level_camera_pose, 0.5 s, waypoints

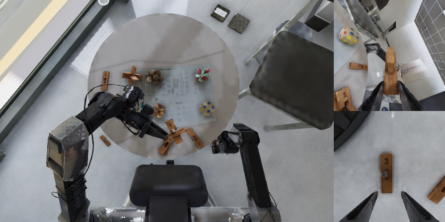R 318 1121 -91, 2 99 -12, 99 -1 11, 45. L -19 570 0, 86 17 -47, -4 -92 -40, 25. Camera 1161, -2 99 15, 100 2 0
R579780227502599488599499511045 L495643250586517453496408460025

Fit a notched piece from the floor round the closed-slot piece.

R578788226502599487599500510046 L496643250586517452496409460000
